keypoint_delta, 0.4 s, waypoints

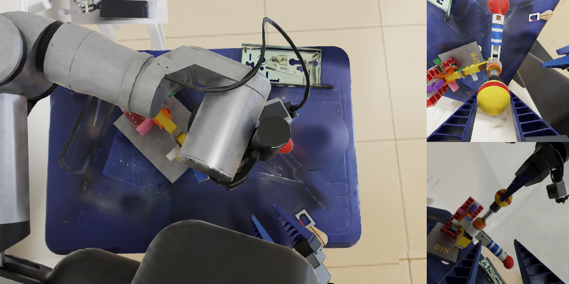R 88 910 41, -56 -19 80, 64 -71 28, 52. L 5 848 129, 1 100 1, 46 0 -89, 47. Camera 1166, 0 98 18, 100 0 0

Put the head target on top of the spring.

R500500500 L500500500469500535530500461
